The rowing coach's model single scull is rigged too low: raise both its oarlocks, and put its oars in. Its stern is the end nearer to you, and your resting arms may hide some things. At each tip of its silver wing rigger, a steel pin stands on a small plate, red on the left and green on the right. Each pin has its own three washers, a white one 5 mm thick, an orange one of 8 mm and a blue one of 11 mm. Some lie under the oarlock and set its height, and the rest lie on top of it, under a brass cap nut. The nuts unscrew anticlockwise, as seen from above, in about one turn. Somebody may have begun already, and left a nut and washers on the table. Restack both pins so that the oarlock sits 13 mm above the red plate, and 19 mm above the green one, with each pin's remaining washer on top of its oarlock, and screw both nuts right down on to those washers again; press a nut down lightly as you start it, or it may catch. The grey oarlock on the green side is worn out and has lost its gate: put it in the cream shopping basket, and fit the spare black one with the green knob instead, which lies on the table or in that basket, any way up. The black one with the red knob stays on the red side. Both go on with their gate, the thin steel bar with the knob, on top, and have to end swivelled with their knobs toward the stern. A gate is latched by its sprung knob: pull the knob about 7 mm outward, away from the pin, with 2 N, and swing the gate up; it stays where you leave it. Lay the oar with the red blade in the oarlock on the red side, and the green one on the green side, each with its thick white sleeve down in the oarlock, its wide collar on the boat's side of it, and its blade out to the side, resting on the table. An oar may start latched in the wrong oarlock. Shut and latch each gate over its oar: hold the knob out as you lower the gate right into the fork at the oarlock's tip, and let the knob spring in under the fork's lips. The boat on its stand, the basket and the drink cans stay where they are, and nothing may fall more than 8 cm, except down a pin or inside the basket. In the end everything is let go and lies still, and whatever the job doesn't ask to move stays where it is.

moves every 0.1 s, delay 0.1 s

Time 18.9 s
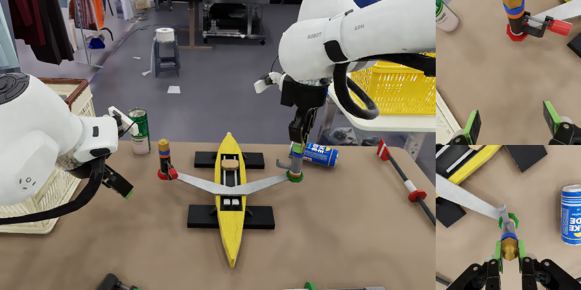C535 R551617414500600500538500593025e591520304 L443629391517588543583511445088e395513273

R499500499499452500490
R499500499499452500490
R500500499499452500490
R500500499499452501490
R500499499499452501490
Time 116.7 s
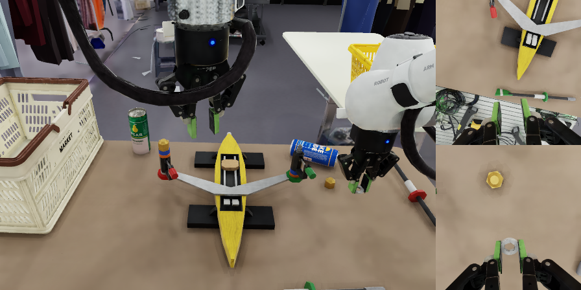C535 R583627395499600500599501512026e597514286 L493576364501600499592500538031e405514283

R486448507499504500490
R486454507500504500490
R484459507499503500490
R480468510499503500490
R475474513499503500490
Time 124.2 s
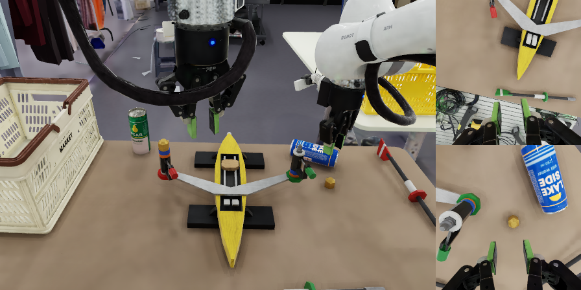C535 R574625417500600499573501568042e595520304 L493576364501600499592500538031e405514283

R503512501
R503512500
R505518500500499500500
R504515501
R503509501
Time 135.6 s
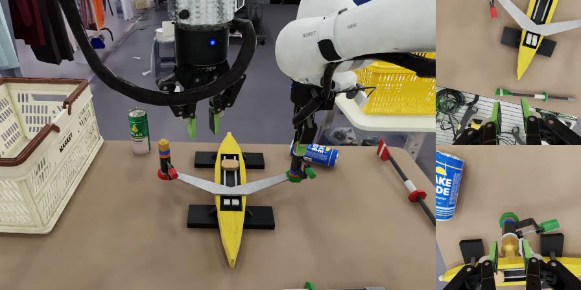C535 R550617412501600501512501401038e588520302 L493576364501600499592500538031e405514283

R501499500500448501500
R500499500500449501500
R499500499500449501500
R501500500501449501500
R501500500501449501500
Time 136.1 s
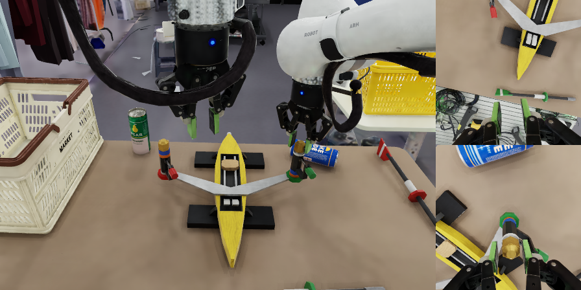C535 R551617413500600501589501454038e589520302 L493576364501600499592500538031e405514283

R500499499500449501500
R500499499500448500500
R500499500500448500500
R500500500500449500500
R500500500500449501500
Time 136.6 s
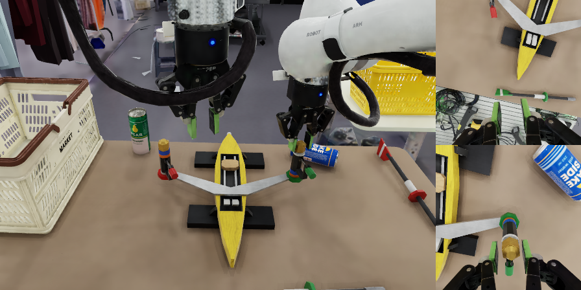C535 R551616413499600500588501547038e590520302 L493576364501600499592500538031e405514283

R501499501500449501500
R501499501500448501500
R500499500500448500500
R499500500500449500500
R500500500500449500500
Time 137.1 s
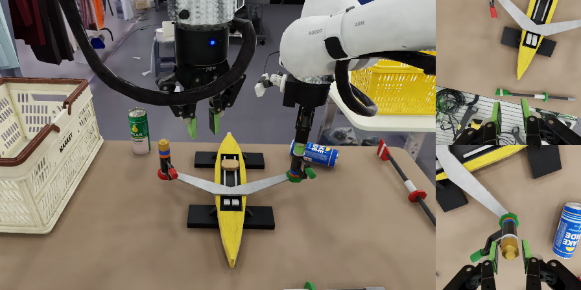C535 R550616414499600499511501599038e590520303 L493576364501600499592500538031e405514283

R501500501500449500500
R501500501500449500500
R500499500499449500500
R500499500499462501500
R500499501500475501500
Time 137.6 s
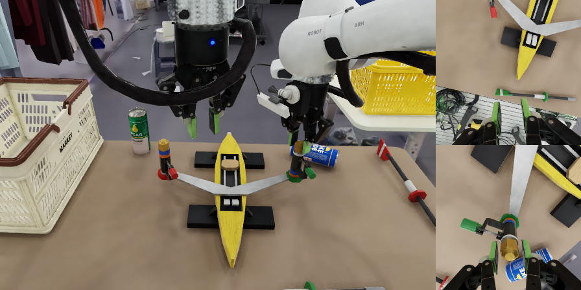C535 R550616413501600498430502571038e591520304 L493576364501600499592500538031e405514283

R500500501500488501500
R499500500500497500500
R500500500500500500463
R499499500500500500463
R499499500500500501465
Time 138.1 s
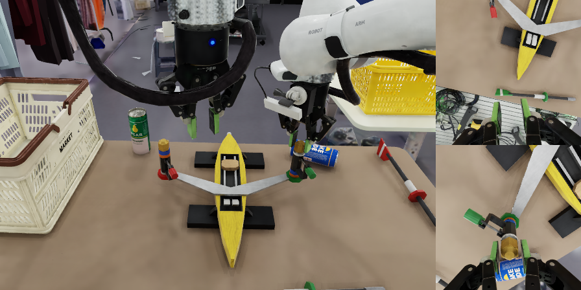C535 R550616413501600498423502564025e591521304 L493576364501600499592500538031e405514283

R500499500500500501475
R500500500500500500476
R499500500501500500476
R499500500501522500490
R500500500500544500490
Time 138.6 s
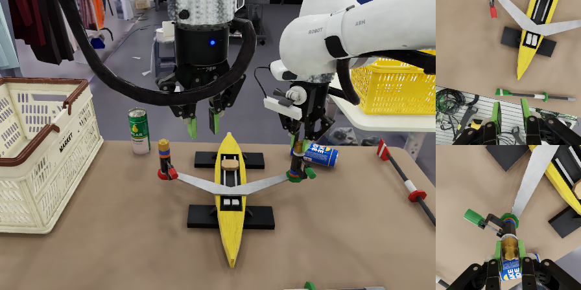C535 R550616414500600499432501573024e591521304 L493576364501600499592500538031e405514283

R499500500500550500490
R499500500500550500490
R499500500500550500490
R500500500500550500490
R500500500501550500490
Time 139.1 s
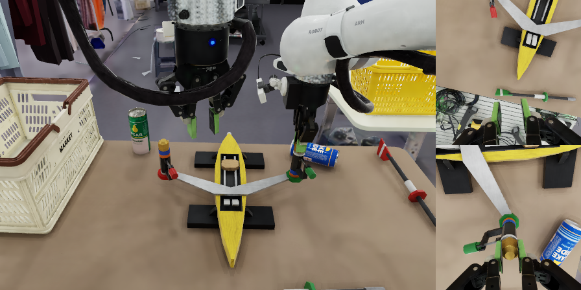C535 R551617414499600498520502598024e591520304 L493576364501600499592500538031e405514283

R500500500501550500490
R500500500501550500490
R500500500500550500490
R500500500500550500490
R500500500500550500490
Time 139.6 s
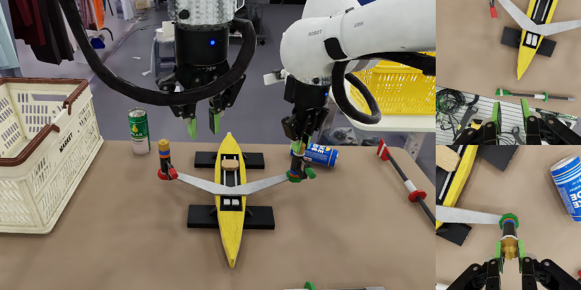C535 R551617414498600500591502541024e590520303 L493576364501600499592500538031e405514283

R500500500500536500490
R499500500500523500490
R500500500500518500490
R500500500501518500490
R500500500501519500490
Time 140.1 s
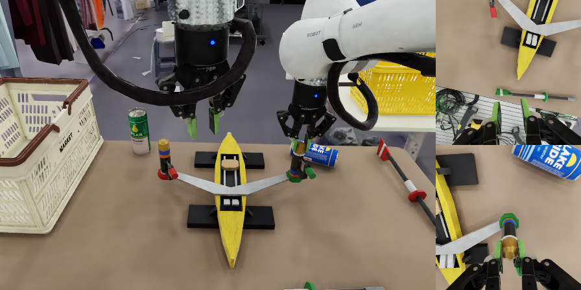C535 R552617413498600501600502492024e589520303 L493576364501600499592500538031e405514283

R500500500500518500490
R500500500500518500490
R500500500500519500490
R500500500500519500490
R500500500500518500490
